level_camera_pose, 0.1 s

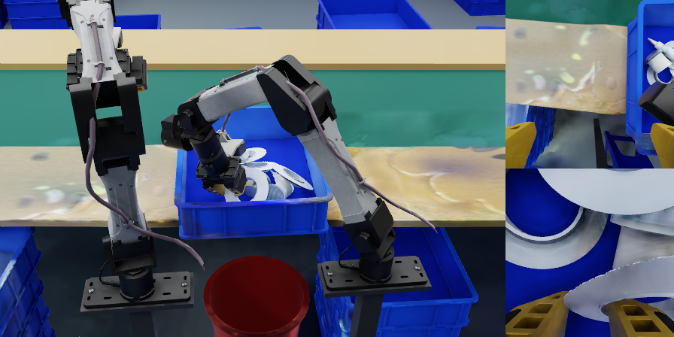R -51 823 1037, 30 94 18, 91 -22 -34, 30. L -284 551 1024, -3 90 44, 100 -1 9, 94. Camera 857, 0 59 81, 100 0 0
R487706509530594518591478466030 L429638506497590544600499509094

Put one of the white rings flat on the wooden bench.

R486698510522595523594485470027 L437641512515592536596478517094
